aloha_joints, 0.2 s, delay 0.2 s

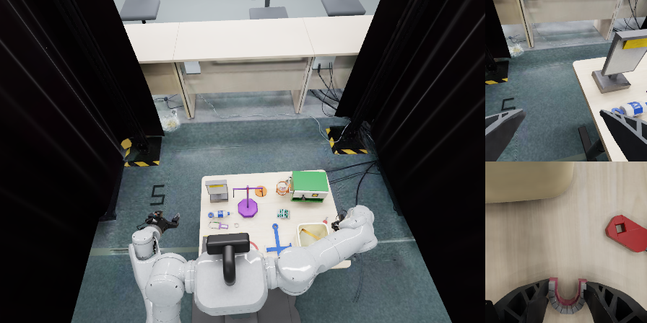R joints -14 -24 -57 -51 35 -30 35, 271 -564 14, 2 17 -99, 99 -11 0, 37. L joints 119 -78 -123 -132 1 49 -46, 353 315 227, 77 -19 -61, -23 -97 1, 79. Camera -155 -43 1414, 56 -1 -83, -5 -100 -2
[2.075, -1.359, -2.144, -2.306, 0.021, 0.861, -0.801, 1.00, -0.238, -0.420, -0.992, -0.897, 0.605, -0.527, 0.604, 0.47]

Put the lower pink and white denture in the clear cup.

[2.075, -1.359, -2.144, -2.306, 0.021, 0.861, -0.801, 1.00, 0.066, -0.289, -1.000, -1.104, 0.467, -0.383, 0.760, 0.00]
